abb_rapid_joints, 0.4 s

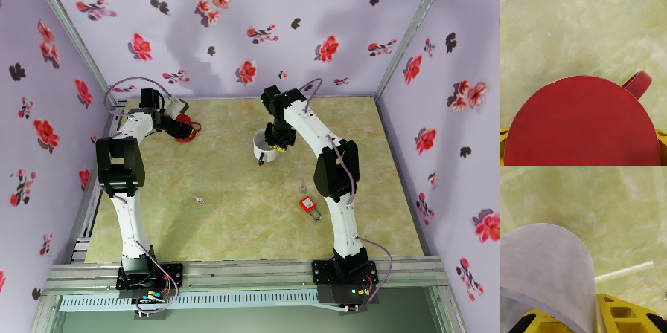R joints 27 129 123 -81 0 43, 405 -114 112, 5 2 -100, -31 -95 -4, 9. L joints 0 129 101 -30 24 32, 552 251 62, 49 -39 -78, -62 -79 1, 79. Camera -162 -8 947, 51 -1 -86, -2 -100 0
T_ROB_R: MoveAbsJ [26.6,128.6,122.5,-80.9,0.2,43.3], vmax, fine, tool0;
T_ROB_R: g_MoveTo 8.7;
T_ROB_L: MoveAbsJ [0.1,129.0,101.3,-29.9,24.2,32.3], vmax, fine, tool0;
T_ROB_L: g_MoveTo 79.0;

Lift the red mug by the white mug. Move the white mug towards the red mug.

T_ROB_R: MoveAbsJ [27.4,133.3,123.1,-79.9,-1.4,39.1], vmax, fine, tool0;
T_ROB_R: g_MoveTo 0.0;
T_ROB_L: g_MoveTo 60.2;
